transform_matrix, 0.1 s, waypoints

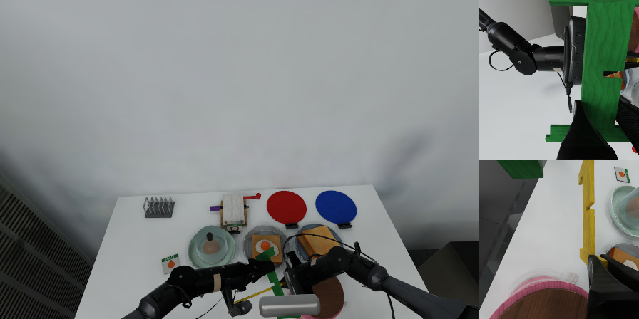R 169 -65 145, 4 62 -78, 92 28 27, 6. L 166 -8 269, 23 -93 -30, 19 35 -92, 40. Camera -101 59 959, 70 -2 -71, -5 -100 -2
right matrix: -0.388 0.921 0.044 0.169 0.734 0.279 0.619 -0.065 0.558 0.273 -0.784 0.145; gripper: 0.006
left matrix: -0.953 0.193 0.233 0.166 -0.156 0.346 -0.925 -0.008 -0.259 -0.918 -0.300 0.269; gripper: 0.040

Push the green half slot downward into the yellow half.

right matrix: -0.389 0.920 0.049 0.165 0.735 0.278 0.619 -0.076 0.556 0.277 -0.784 0.174; gripper: 0.000
left matrix: -0.962 0.186 0.201 0.165 -0.130 0.338 -0.932 -0.009 -0.241 -0.923 -0.301 0.251; gripper: 0.000
